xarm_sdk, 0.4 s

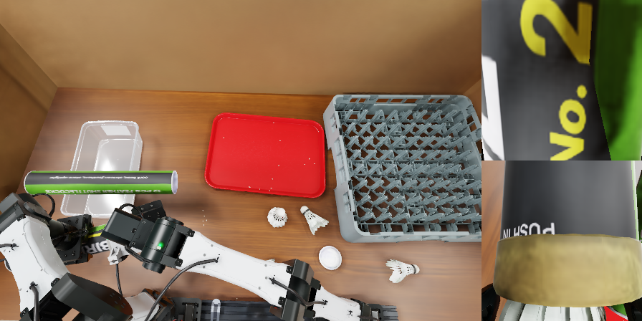R 199 269 191, 32 35 -88, 85 31 43, 83. L 162 448 135, 0 -7 -100, 98 19 -1, 68. Camera 75 54 891, 41 0 -91, 3 -100 1
right.set_servo_cartesian([199.3, 268.8, 191.4, 153.9, -11.2, 115.6])
right.set_gripper_position(759)
left.set_servo_cartesian([162.0, 448.5, 134.5, -179.2, 3.9, 101.0])
left.set_gripper_position(624)

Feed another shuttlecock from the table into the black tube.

right.set_servo_cartesian([190.0, 233.1, 231.3, 153.0, -16.3, 118.5])
right.set_gripper_position(762)
left.set_servo_cartesian([161.9, 448.3, 134.4, -179.2, 3.9, 101.0])
left.set_gripper_position(251)
